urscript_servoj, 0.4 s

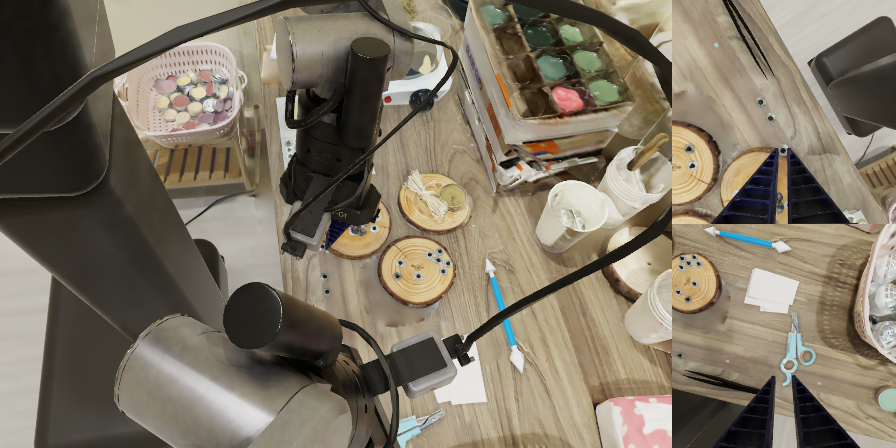R joints 22 -89 9 -136 -44 43 -50, 256 -340 106, 41 11 -90, 26 -97 0, 18. L joints -61 15 -71 -87 61 73 128, 233 -108 37, -16 -28 -95, -87 49 0, 11. Camera 201 -418 682, 7 46 -88, 99 -15 0
servoj([0.3872, -1.5570, 0.1620, -2.3726, -0.7708, 0.7526, -0.8765]) # right
rq_move(210) # right
servoj([-1.0627, 0.2587, -1.2316, -1.5191, 1.0611, 1.2758, 2.2255]) # left
rq_move(228) # left

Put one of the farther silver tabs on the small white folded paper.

rq_move(206) # right
servoj([-0.9768, 0.5181, -1.1950, -1.8149, 1.0500, 1.2967, 2.1248]) # left
rq_move(242) # left
